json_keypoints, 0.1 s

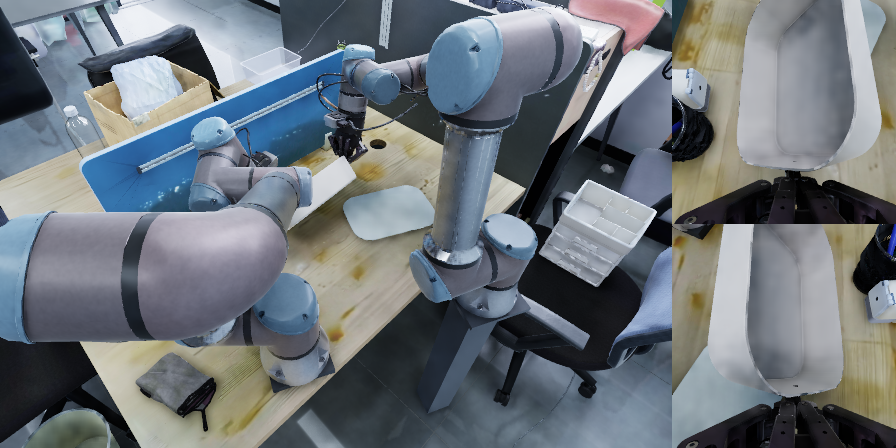R 434 -33 122, -18 18 -97, 88 47 -8, 0. L 303 211 120, 7 -27 -96, -88 -47 7, 0. Camera -408 281 862, 64 -22 -74, -33 -94 -1
{"right": {"points": [455.9, -54.5, 238.2, 425.3, -37.9, 122.9, 443.3, -28.2, 121.3]}, "left": {"points": [294.6, 243.1, 235.2, 293.8, 205.9, 120.7, 311.4, 215.3, 119.3]}}

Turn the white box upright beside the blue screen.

{"right": {"points": [459.1, -75.0, 237.5, 435.2, -54.5, 121.2, 453.2, -44.8, 121.0]}, "left": {"points": [300.1, 221.4, 234.4, 305.9, 187.3, 119.1, 323.6, 196.7, 118.9]}}
